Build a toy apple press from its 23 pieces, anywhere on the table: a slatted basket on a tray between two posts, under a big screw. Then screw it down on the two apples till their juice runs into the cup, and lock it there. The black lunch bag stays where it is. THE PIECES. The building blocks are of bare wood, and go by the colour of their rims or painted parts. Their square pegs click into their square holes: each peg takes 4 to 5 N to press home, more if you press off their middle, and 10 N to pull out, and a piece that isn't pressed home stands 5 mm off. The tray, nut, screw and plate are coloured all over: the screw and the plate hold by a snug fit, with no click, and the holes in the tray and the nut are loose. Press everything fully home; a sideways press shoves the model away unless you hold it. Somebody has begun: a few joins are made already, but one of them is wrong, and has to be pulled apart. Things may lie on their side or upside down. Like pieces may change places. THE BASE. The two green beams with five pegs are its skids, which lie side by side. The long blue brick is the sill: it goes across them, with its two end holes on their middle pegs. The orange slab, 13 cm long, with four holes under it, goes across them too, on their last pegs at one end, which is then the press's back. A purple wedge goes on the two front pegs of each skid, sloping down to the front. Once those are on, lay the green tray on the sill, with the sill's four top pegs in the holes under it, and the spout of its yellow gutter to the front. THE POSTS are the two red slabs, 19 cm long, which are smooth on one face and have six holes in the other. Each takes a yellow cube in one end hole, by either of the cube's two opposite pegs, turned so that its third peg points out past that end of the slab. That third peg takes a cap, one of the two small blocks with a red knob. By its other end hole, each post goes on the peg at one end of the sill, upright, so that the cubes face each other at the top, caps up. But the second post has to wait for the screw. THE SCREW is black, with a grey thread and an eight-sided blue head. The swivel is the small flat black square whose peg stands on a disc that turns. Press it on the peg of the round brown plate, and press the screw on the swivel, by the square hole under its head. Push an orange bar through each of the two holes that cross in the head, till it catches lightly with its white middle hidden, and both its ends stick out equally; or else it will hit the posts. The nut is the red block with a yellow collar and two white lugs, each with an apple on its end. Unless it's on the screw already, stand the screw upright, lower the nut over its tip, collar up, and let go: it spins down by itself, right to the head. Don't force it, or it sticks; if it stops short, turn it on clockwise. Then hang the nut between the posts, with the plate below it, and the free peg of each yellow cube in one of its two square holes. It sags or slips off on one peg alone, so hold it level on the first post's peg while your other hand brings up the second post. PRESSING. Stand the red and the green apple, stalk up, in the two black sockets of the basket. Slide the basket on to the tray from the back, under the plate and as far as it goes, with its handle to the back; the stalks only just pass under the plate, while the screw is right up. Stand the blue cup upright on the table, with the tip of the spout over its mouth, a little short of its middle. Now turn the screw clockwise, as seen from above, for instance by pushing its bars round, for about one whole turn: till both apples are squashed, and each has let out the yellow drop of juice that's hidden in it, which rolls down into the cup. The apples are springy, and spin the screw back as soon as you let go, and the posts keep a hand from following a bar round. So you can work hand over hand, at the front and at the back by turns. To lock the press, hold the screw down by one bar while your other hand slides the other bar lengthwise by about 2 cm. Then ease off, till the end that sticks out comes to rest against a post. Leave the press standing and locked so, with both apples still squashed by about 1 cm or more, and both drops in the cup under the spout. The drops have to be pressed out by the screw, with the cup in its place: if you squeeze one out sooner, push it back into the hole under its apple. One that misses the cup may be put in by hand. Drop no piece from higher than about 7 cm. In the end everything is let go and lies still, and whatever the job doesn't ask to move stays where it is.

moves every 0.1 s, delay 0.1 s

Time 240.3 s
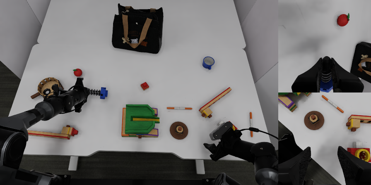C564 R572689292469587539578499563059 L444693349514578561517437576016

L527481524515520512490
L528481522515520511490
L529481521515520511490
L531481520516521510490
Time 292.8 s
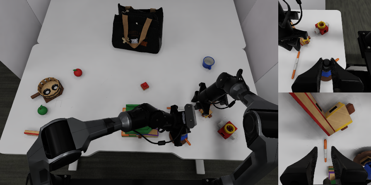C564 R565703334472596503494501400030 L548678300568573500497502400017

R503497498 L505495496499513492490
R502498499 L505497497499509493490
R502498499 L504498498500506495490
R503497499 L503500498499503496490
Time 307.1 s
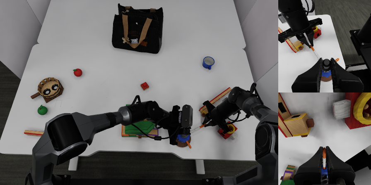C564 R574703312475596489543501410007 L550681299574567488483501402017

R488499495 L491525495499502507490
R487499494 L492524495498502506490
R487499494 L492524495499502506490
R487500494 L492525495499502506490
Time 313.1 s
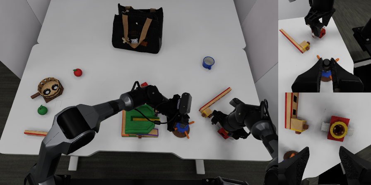C564 R588694306503599511576505436066 L550681309573566481474500403016

R519501500504491493500
R516500500503492494500
R515500500503493494500
R515501500503493495500
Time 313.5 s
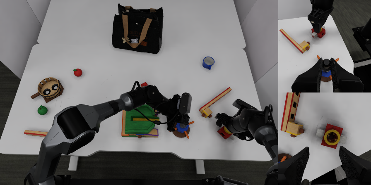C564 R593694306508598517582503443066 L550681309573566481474500403016

R515501499503493495500
R515501499503493495500
R514500499503493495500
R512500500502494495500
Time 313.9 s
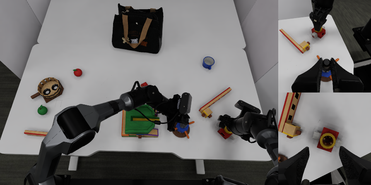C564 R596694305510597521586502448066 L550681309573566481474500403016

R509500500501496496500
R507500500500498497500
R506500499
R505500499
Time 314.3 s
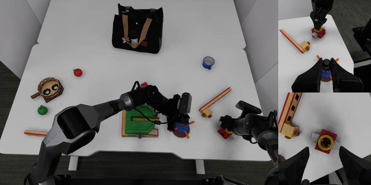C564 R598694306511597523587501451066 L550681309573566481474500403016

R505500499
R505500499
R505500499
R505500499
R505500499
R504500499
R503500500
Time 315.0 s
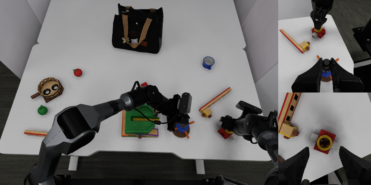C564 R598694305512597522587500451066 L550681309573566481474500403016

hold
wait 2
R499499499505499498500 L502493498
R498498498509500495500 L504486497500500498490
R498499498508500496500 L503487497500500498520
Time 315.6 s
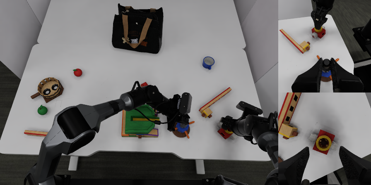C564 R599694305514596525588500452066 L550681310573566481474500403016

R499499500504501498500 L503488496500501498520
R499499501 L492479498500501498515
R498499501 L480470500
R498499501 L474469501502498501500
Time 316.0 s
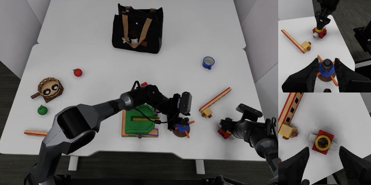C564 R599694304517594529587499452066 L549680311573566482476501403035

L474472501505495504500
L479483500509491507500
L484492500512488509500
L488497500515486507500
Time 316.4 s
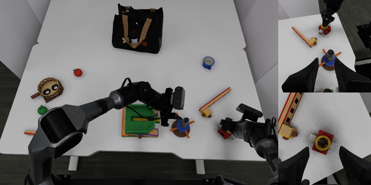C564 R599694304517594529587499451066 L542675315571570493483508402035

L489498501516486506500
L488497503517486502500
L487496506519487499500
L485497508519489492500
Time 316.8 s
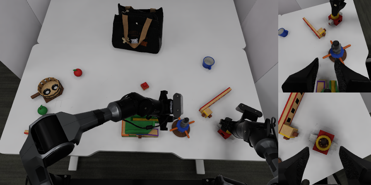C564 R599694305517594530587499451066 L537678317564575518497526403035

L484497509518491487500
L485495511513494485500
L490493505506498485500
L489493505502502481500
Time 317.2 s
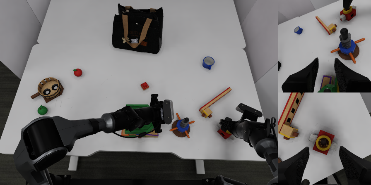C564 R599694305517594530587499451066 L532682321568563537510542410035

L488494504496506479500
L486496504491508478500
L488498503486509480500
L489502500484510483500
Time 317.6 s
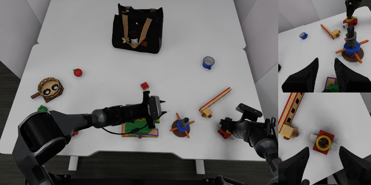C564 R599694305517594530587499451066 L527682325582548532515537408035

L494501496487507489500
L495500495488507491500
L496499497488507492500
L495498499488508492500
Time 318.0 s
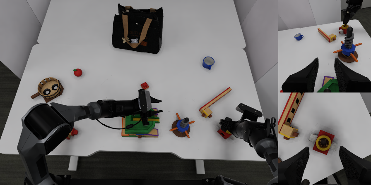C564 R599694305517594530587499451066 L525684326589541519511521403035

L497496500492506495500
L498495500492506496500
L498496500491507495500
L496497501489509495500
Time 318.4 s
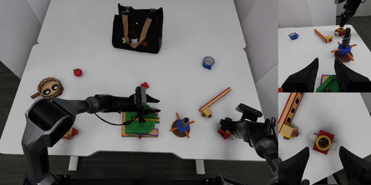C564 R599694304517594529587499451066 L523685327593537508505509401035

L497497500492507496500
L499495499495504498500
L501494498
L502493497
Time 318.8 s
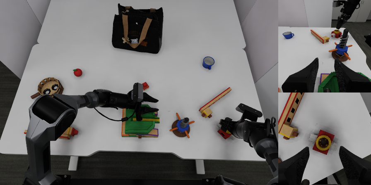C564 R599694304517594529587499451066 L522686328594534500499501400035

L502494498
L502494499
L502494499
L502494499
L502494499
L502494499
L501495499
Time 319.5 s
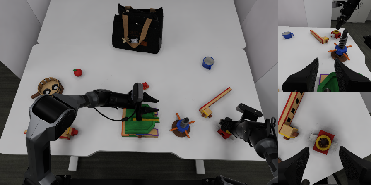C564 R599694304517594529587499451066 L522686327594534499499500400035

L501495499
L501495499
L501495499
L501495499
L501495499
L501496499
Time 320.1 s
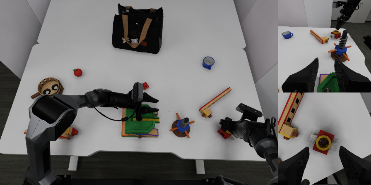C564 R599694305517594529587499451066 L522685327594534499499499400035

L501498499
hold
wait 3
R501507502
R502513504
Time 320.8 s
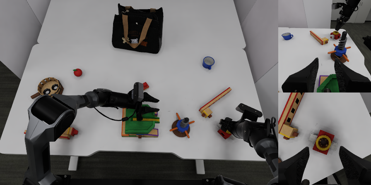C564 R599694305517594529587499451066 L522684327594533499499500400035

R502516506
R501514504
R501513502
R500513501
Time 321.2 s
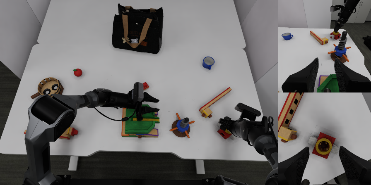C564 R599697306518594530588499452066 L522684327594533499499500400035

R500513502
R501513501
R501513501
R500514501
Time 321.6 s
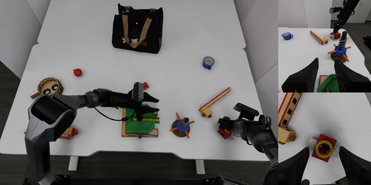C564 R600699307518594530588499452066 L522684327594533499499500400035

R500511500
R500508499
R500506498
R499506497500500501489
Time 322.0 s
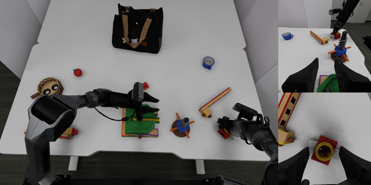C564 R600701308518594530588499452066 L522684327594533499499500400035

R499505497500500501489
R500505497500500501494
R500505498
R499505498
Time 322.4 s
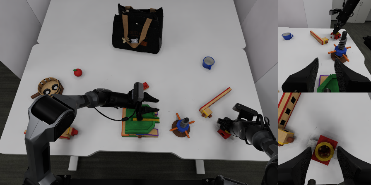C564 R600701308518594530588499452056 L522684327594533499499500400035

R499505497
R499505497500501501460
R499505497500501501460
R499505498500501501460
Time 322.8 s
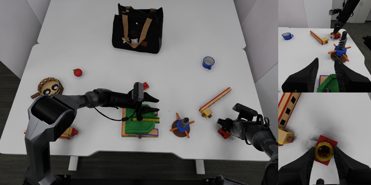C564 R600701308518594531588499453042 L522684327594533499499500400035

R499505498500501501460
R499505498500501501460
R499505498
R499505498
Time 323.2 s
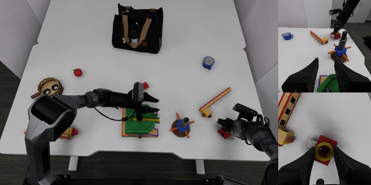C564 R600701308518593531588499452042 L522684327594533499499500400035

R499505498
R499505498
R499505498
R499505498
R499504498
R499504498
R498491498 L491499499502495503500
R497478498500499501490 L481499498503489505500
R488469497502494501490 L472498498505485507500
R480464499504490501490 L468497499506483509500
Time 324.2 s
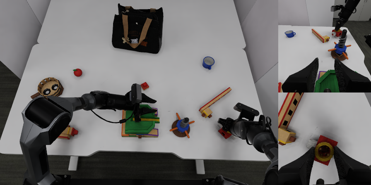C564 R600698308518593531588499453042 L518684326593537505505502400035

R480472500504491501490 L475497501505486507500
R477473500505490501490 L475497501505487507500
R473471500507488501490 L472497500506486508500
R474473500506488501490 L473498499506487508500
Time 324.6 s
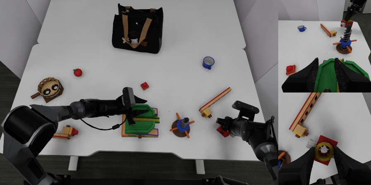C564 R593688307513592537593502462042 L509682326587544522520509402035

R472472500507487502490 L470498499505487509500
R470470500507486502490 L467497498505487510500
R472472500507487501490 L470497498505488509500
R470472501505487501490 L468498498505488510500
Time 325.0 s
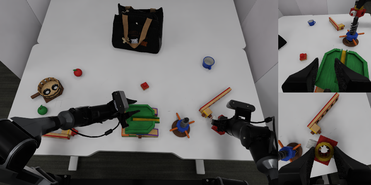C564 R585681307508589545597504475042 L500681325579550536531517407035

R467471502504486501490 L465498498504487510500
R469473502503487501490 L465498497503488510500
R469477503500487500490 L462497496502487510500
R468480505497487500490 L459497495501486510500
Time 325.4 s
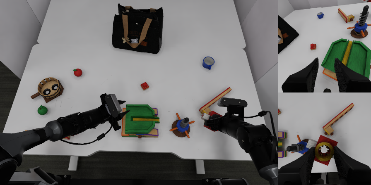C564 R573671308498587550600506494042 L488679324566556550542528414035

R470483505496488499490 L461497496500487509500
R469488505494488498490 L460498495498487508500
R468491503493489496490 L458497495497486507500
R468492503492489496490 L457497495497485507500
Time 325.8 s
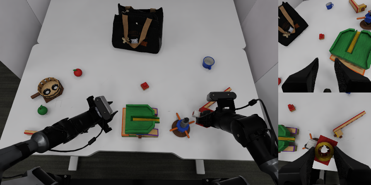C564 R563665310491589546600505508042 L475677322552561559551533420035

R470494502493491495490 L455498495495484506500
R473494501494492495490 L454498494493483505500
R477495500495494496490 L458498495493484503500
R483501500496495497490 L458498494492484501500
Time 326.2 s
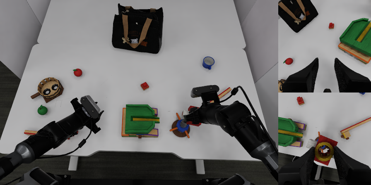C564 R552663311491592538598502520042 L461675321538567564562533429035

R488508500497497497490 L458498494491483500500
R493509500498498498490 L467498494492487499500
R496506501 L466497495491485497500
R498503501 L463493496491483496500
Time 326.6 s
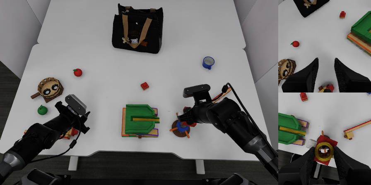C564 R549665311492594534597500523042 L447675319525573563574527438035

R499502501 L474493499494487496500
R499502501 L474492498494487495500
R499502501 L471492498494485494500
R499502501 L477492499496489495500
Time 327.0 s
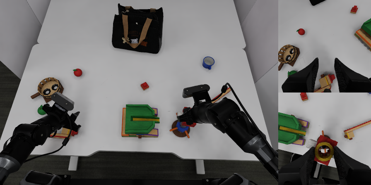C564 R549665311492594534597500523042 L437673318518578560584519450035

R499502501 L479493499496489494500
R499502501 L480493499497489494500
R499502501 L479493500497489494500
R499501501 L486493501498492495500
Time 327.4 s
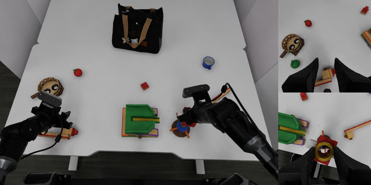C564 R548665311492594534597500523042 L429672316514581557592511462035

L488493501499494496500
L489495501499494496500
L489495502499494496500
L490495502499495496500
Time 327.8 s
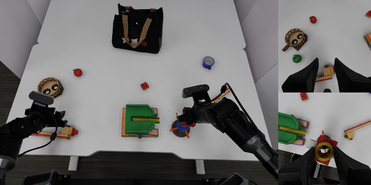C564 R548665311492594534597500523042 L425671316513581556595506470035

L491495502499495496500
L491496502499495496500
L491497502499495496500
L493497503500497497500
